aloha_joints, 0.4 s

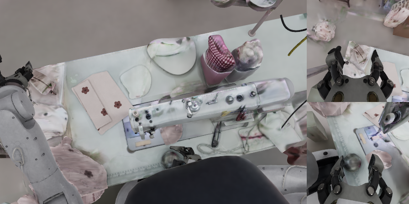R joints -74 -25 10 -129 -76 16 12, 187 -33 55, 44 73 -52, 89 -41 17, 75. L joints 60 -78 -100 -95 82 4 -68, 578 412 201, 74 20 -64, 26 -97 0, 84. Camera 211 25 1006, 20 -4 -98, -22 -98 0
[1.042, -1.356, -1.751, -1.661, 1.431, 0.074, -1.194, 0.69, -1.284, -0.445, 0.168, -2.252, -1.334, 0.287, 0.207, 0.63]

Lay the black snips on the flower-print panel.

[1.042, -1.356, -1.751, -1.661, 1.431, 0.074, -1.194, 0.71, -1.432, -0.432, 0.106, -2.255, -1.591, 0.673, 0.235, 0.35]
